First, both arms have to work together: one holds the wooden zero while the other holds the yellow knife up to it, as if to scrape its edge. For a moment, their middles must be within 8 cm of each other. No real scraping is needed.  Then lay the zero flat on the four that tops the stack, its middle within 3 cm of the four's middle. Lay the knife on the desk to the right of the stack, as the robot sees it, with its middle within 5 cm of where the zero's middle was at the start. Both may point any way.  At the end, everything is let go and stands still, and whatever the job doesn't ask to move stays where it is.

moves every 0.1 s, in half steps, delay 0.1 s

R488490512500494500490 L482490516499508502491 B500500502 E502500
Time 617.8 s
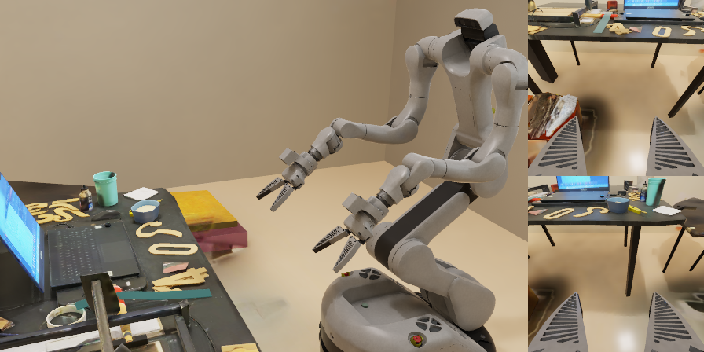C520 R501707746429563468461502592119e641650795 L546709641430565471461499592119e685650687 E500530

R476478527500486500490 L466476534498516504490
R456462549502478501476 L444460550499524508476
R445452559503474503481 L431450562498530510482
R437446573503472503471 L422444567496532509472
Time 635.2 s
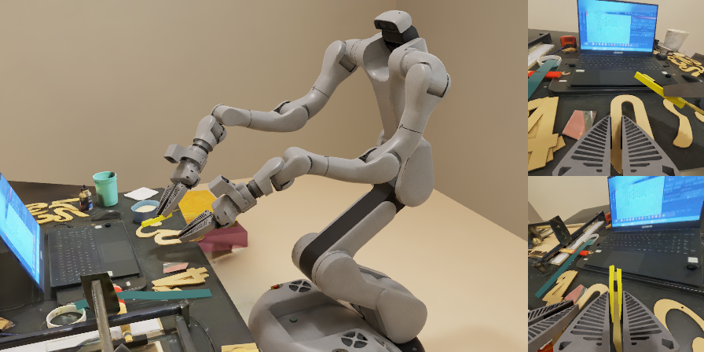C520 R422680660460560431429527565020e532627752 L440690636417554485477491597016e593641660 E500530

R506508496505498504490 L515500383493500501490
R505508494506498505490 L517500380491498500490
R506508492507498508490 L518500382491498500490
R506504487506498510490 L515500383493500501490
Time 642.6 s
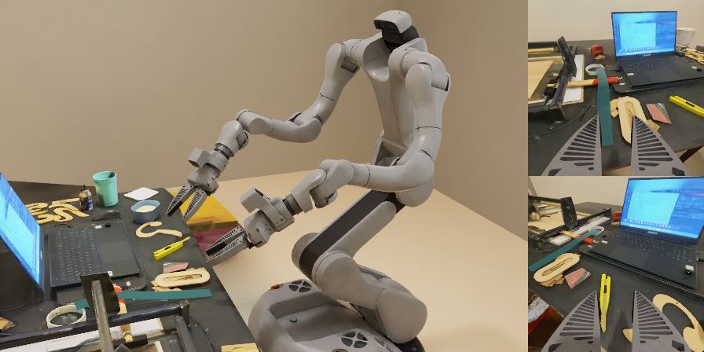C520 R433682661449559437422500563059e545639759 L464681592417554488486500599052e612632635 E500530

hold
hold
hold
hold
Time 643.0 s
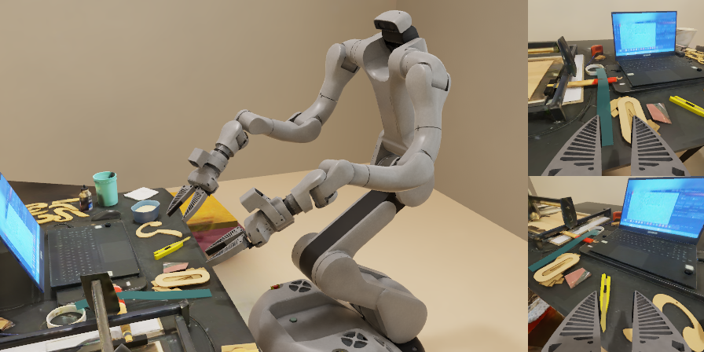C520 R433683661449559437422500563059e545639759 L464681592417554488486500599052e612632635 E500530

done
